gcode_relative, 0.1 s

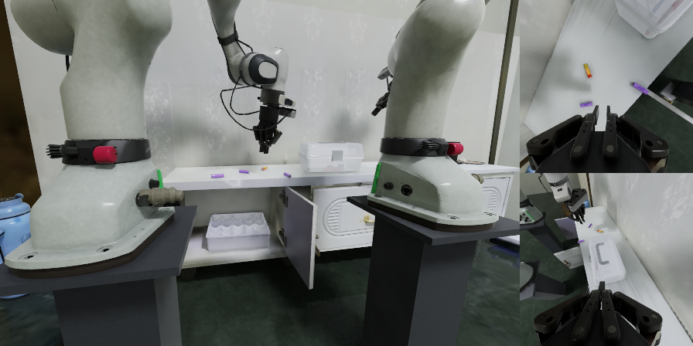R 427 -552 588, 19 59 -79, 95 -31 0, 0. L 421 -55 433, 17 10 -98, -78 -59 -19, 20. Camera -405 121 498, 96 -19 -19, -19 -98 0

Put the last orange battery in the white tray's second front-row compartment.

T1 G91 G1 X0.0 Y0.0 Z0.0 A0.0 B0.0 C0.0 S0.0
T2 G91 G1 X19.0 Y-2.1 Z-4.2 A-1.4 B1.6 C3.9 S20.2
